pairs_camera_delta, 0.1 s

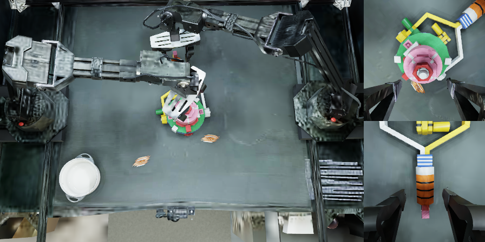R -15 -198 1007, 4 44 90, -99 15 -3, 55. L 18 -44 889, 4 25 97, 54 -82 19, 66. Camera 990, 0 -24 -97

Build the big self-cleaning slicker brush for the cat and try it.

R: position x=-1 y=+2 z=+8 rotation rx=+0.1 ry=-0.1 rz=+0.1 grip=+9 | L: position x=-5 y=+4 z=+18 rotation rx=+0.2 ry=-0.8 rz=+0.3 grip=+1
